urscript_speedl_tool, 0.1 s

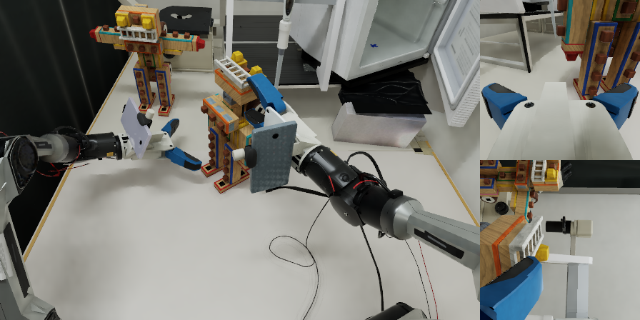R 42 413 531, -59 2 81, -1 -100 1, 73. L -95 640 625, 88 20 42, 43 -1 -90, 61. Camera 705, 4 75 66, 100 -5 0

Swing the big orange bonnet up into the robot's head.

speedl(in_tool([0.004, 0.002, 0.026, 0.00, 0.00, 0.00]), a=5) # right
rq_move(124) # right
speedl(in_tool([0.000, 0.000, 0.000, 0.00, 0.00, 0.00]), a=5) # left
rq_move(145) # left
